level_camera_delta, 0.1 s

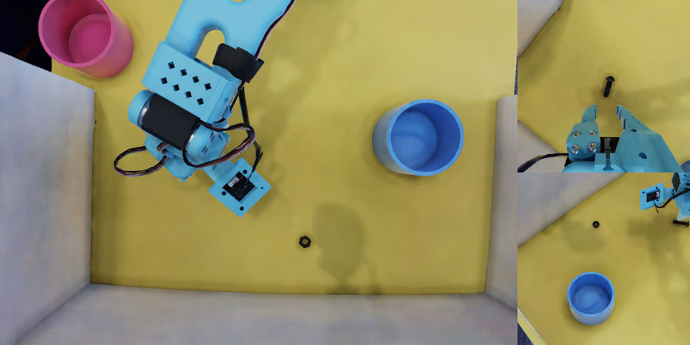R -75 394 6, -5 100 -7, 70 9 71, 23. Camera 446, -1 100 -4, 100 1 0

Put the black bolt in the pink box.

R498499504500501500499
